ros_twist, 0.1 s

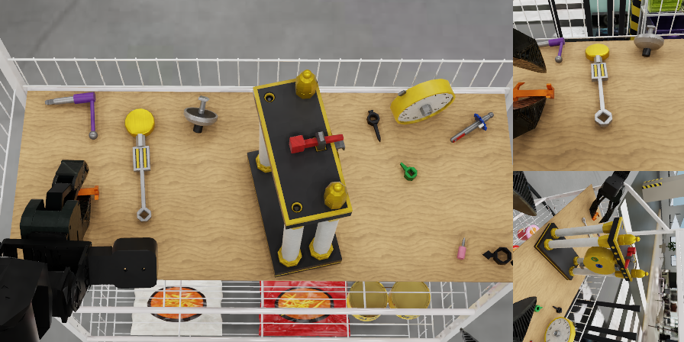R 425 -199 183, 60 72 -35, 77 -64 -1, 90. L 593 258 35, 73 -3 -69, -69 1 -73, 28. Camera 238 30 1025, 35 0 -94, 1 -100 0

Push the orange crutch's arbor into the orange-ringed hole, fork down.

right_twist: {linear: {x: 0.000, y: 0.000, z: 0.000}, angular: {x: 0.00, y: 0.00, z: 0.00}}
right_gripper: {position: 0.090}
left_twist: {linear: {x: -0.024, y: 0.003, z: 0.022}, angular: {x: 0.00, y: 0.00, z: 0.00}}
left_gripper: {position: 0.029}
